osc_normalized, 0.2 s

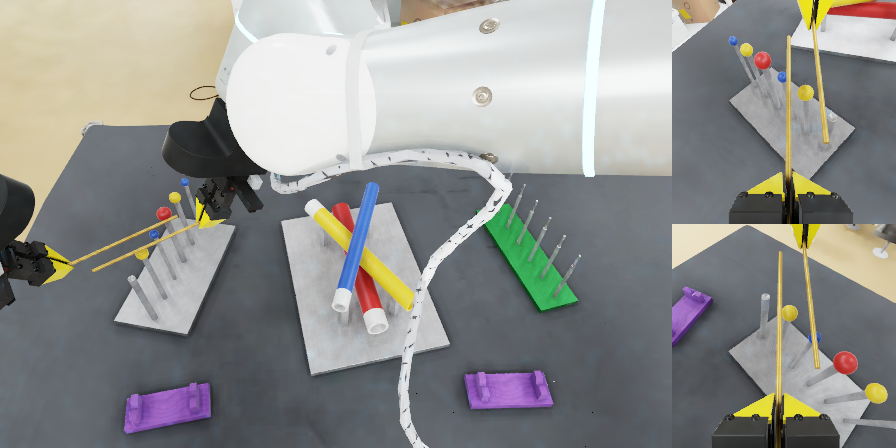R 598 186 133, -15 47 -87, 83 54 15, 3. L 520 354 136, 37 -32 -87, -82 -54 -15, 4. Camera 183 23 592, 66 -1 -75, -2 -100 -1

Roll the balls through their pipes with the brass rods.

[-0.005, -0.007, -0.026, -0.006, -0.009, 0.001, 1.00, -0.010, -0.007, -0.037, 0.004, -0.021, 0.002, 1.00]
